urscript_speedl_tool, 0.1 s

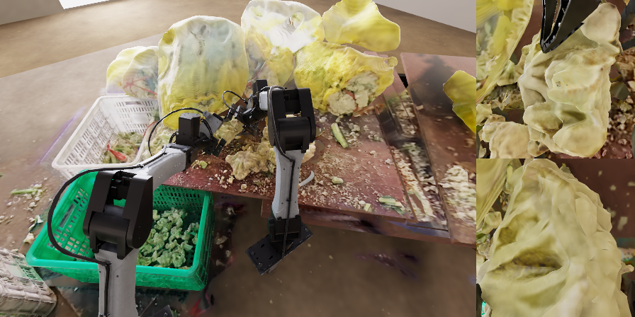R -11 629 674, -61 74 30, 75 65 -8, 98. L -93 588 584, 31 49 82, 83 27 -48, 97. Camera 1042, 0 78 62, 100 -1 0

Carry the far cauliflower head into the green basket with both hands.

speedl(in_tool([0.009, -0.009, 0.011, 0.00, 0.00, 0.00]), a=5) # right
rq_move(0) # right
speedl(in_tool([-0.016, 0.003, 0.120, -0.04, -0.02, 0.01]), a=5) # left
rq_move(1) # left
